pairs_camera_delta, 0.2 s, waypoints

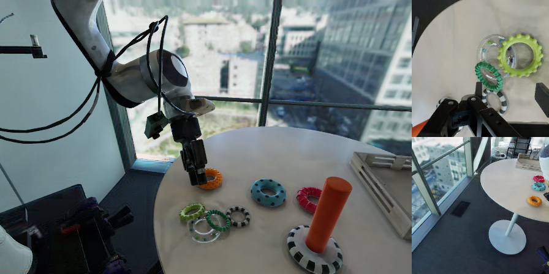R -19 115 520, 24 96 -16, -31 23 92, 65. Camera 432, 0 -88 -47

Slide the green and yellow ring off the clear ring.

position x=-9 y=+7 z=-15 rotation rx=-0.1 ry=-0.7 rz=-1.6 grip=-1
